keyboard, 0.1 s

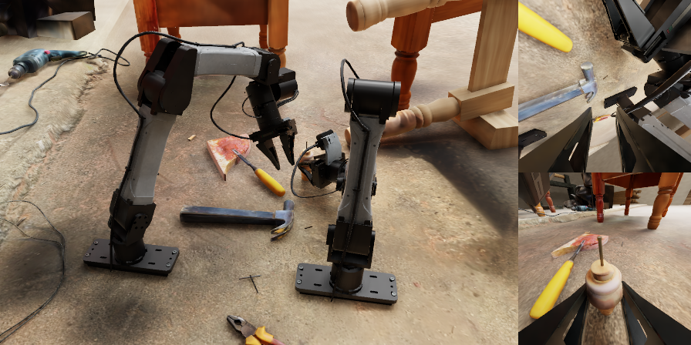R 123 639 972, -64 21 74, 76 1 66, 42. L 53 560 858, 33 82 -46, 89 -44 -15, 34. Camera 697, -1 57 82, 100 1 0

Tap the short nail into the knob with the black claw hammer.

R> x42 L> a5 s7 i4 e6 z8
